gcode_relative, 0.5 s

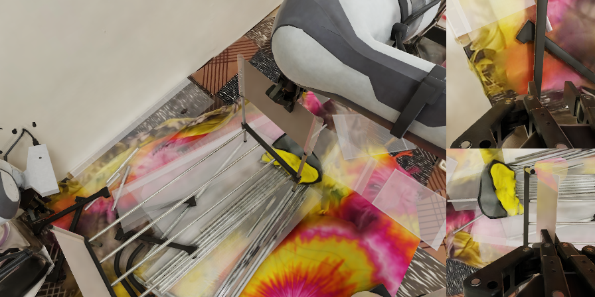R 484 -261 406, -7 -4 -100, -20 98 -3, 2. L 643 358 107, 0 0 -100, -100 -3 0, 35. Camera 242 11 890, 40 -20 -90, -44 -90 0

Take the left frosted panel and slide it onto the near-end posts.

T1 G91 G1 X0.5 Y0.3 Z0.0 A-0.2 B0.0 C0.0 S0.0
T2 G91 G1 X-1.6 Y-0.8 Z1.0 A-0.3 B0.1 C-0.2 S35.2
